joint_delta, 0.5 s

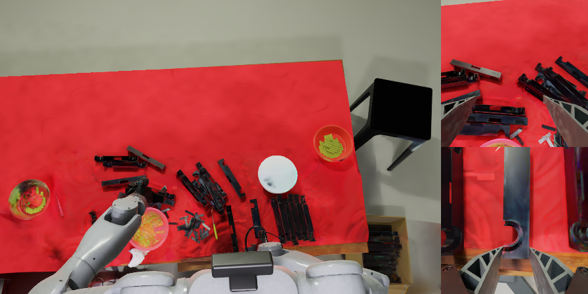R joints -95 -55 23 -89 71 13 -48, 151 -114 56, 24 2 -97, 7 -100 0, 29. L joints 96 -26 -54 -100 -63 19 11, 375 281 223, 58 -19 -79, -27 -96 4, 83. Camera 49 30 1524, 34 0 -94, -6 -100 -1

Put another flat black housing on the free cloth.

R506481495540492492521471
